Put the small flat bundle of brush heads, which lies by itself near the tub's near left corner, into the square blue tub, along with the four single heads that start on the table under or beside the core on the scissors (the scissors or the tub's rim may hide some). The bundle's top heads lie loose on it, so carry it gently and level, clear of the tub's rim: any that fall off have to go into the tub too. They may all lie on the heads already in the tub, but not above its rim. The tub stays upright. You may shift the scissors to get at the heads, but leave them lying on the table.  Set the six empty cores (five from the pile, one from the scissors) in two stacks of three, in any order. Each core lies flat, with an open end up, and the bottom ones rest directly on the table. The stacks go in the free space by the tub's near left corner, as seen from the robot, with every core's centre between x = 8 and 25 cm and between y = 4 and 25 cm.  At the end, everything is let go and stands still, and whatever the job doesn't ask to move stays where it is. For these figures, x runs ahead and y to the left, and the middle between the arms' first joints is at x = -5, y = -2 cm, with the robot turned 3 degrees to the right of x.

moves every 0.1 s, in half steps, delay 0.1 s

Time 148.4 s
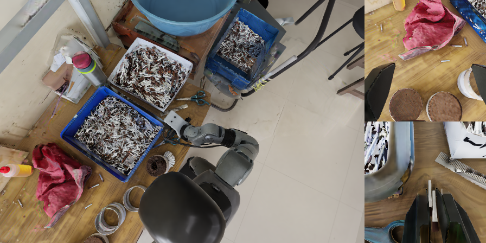C574 R486699303437563545557500582008e555669276 L408649197466563570589498546082e462641162

R514462509
R518434514
R515414516
R510438510
R504466502
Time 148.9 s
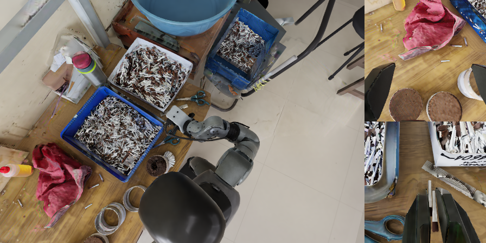C574 R490690305438565545557497582008e556667280 L408649197466563570589498546082e462641162

R498488501
R497490502
R498492504
R498492504
R498494504
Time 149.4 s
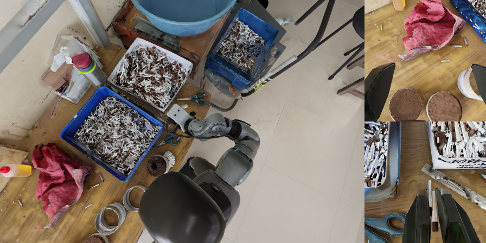C574 R490688305438565544557498582008e556666281 L408649197466563570589498546082e462641162

R498496501
hold
hold
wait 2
R500494503500492500493
R499488506500484500493
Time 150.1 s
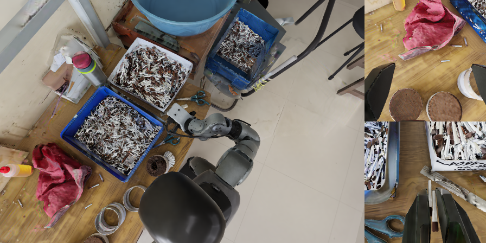C574 R490687305437564545557499582008e556665282 L408649197466563570589498546082e462641162

R500478513500472500493
R501474517499464498493
R504468525502460499493
R505468526502458499493
R488468514500458500493
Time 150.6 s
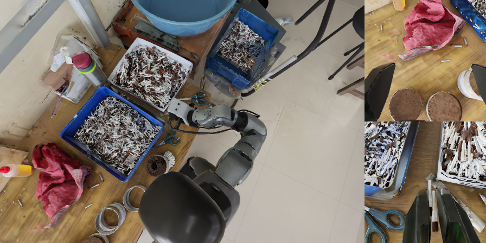C574 R489681307427564523530500595008e558656288 L408649197466563570589498546082e462641162

R470470500501458502493
R450482478501466502493
R445496464502472499493
R440504455500478497493
R460514465498486494493
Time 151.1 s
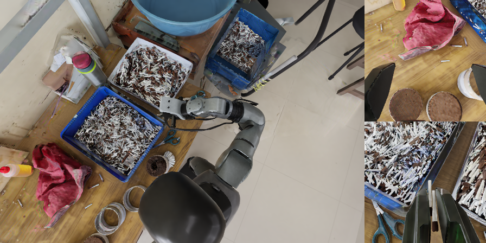C574 R480675304422562505504498600008e554651294 L408649197466563570589498546082e462641162

R460518460494486492493
R452516461497484492493
R439512453497480492493
R460516468498488491493
R473536481501494479493
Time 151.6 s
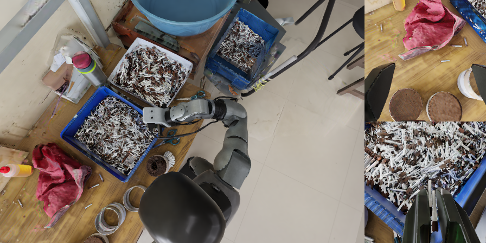C574 R468676294423563492489499599007e540652298 L408649197466563570589498546082e462641162

R476552488503496468493
R478562491504496459493
R488568501504500456493
R496558508505504464493e450478503
R497546512505506471493e462476504
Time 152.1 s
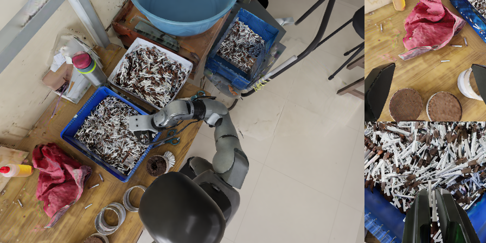C574 R462685290439579490484500599007e526652299 L408649197466563570589498546082e462641162

R499526506502504483517
R499514498500502493517
R497502500500500500513
R494496499
R496496501
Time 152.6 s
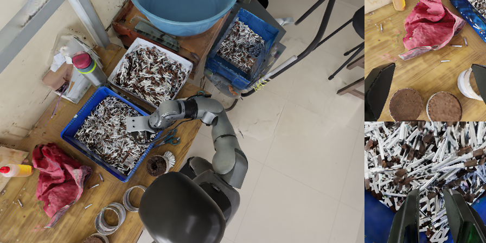C574 R463689291447585493486500599023e522649300 L408649197466563570589498546082e462641162

R497496502
R497496502
R500478503
R505462504
R513446500
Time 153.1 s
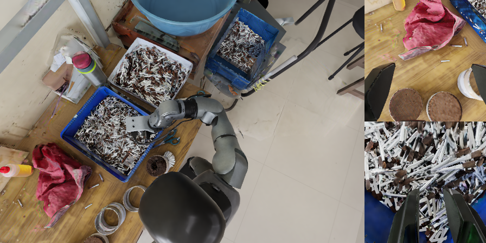C574 R462688292447585493486499599023e522648300 L408649197466563570589498546082e462641162

R518438501
R514456499e507460512
R509478498e507470510
R503498498
R498504491
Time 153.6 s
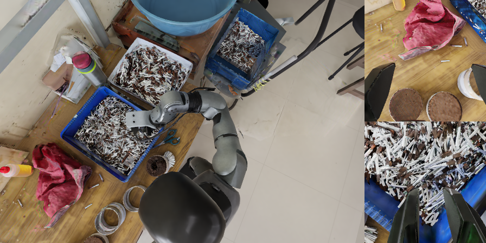C574 R465679293447584494487498599023e523643302 L408649197466563570589498546082e462641162

R499502496
hold
hold
hold
R503488500498500504515
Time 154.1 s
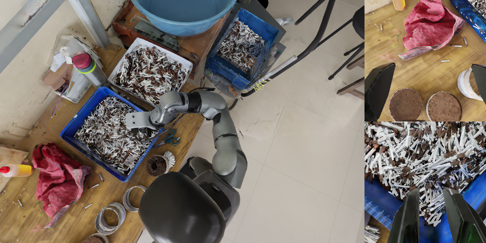C574 R465679292447584493486499599023e524642302 L408649197466563570589498546082e462641162

R506478498497500510515
R510460497498500517533
R515450496497500522525e553474507
R513448497498500524531e556470507
R511454494497498522519
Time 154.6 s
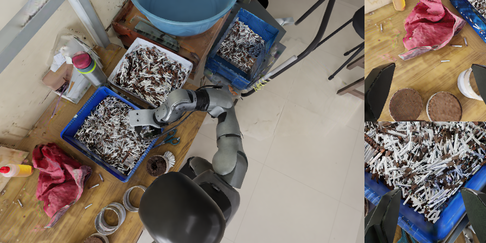C574 R467673293439579494487498599065e529641303 L408649197466563570589498546082e462641162

R506476488494496512510
R502486496498500507500
R502496499
hold
R502500506
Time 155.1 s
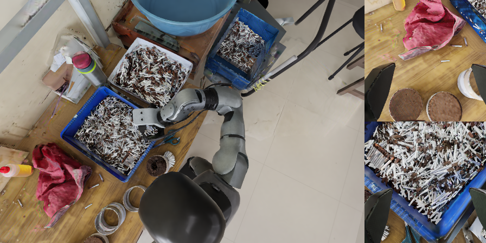C574 R468669291434574490486500599079e534638303 L408649197466563570589498546082e462641162

R502500506
R501500504
R501500504
hold
hold
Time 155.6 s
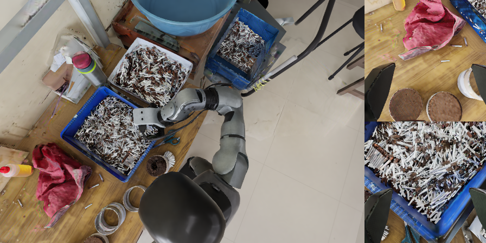C574 R468668291434574491486500599079e534638303 L408649197466563570589498546082e462641162

hold
hold
hold
hold
hold
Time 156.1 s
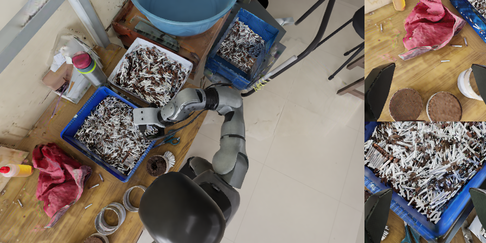C574 R468668291434574491486500599079e534638303 L408649197466563570589498546082e462641162

hold
hold
hold
hold
hold
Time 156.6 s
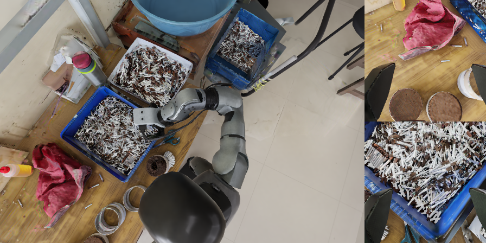C574 R468668291434574491486500599079e534638303 L408649197466563570589498546082e462641162

done
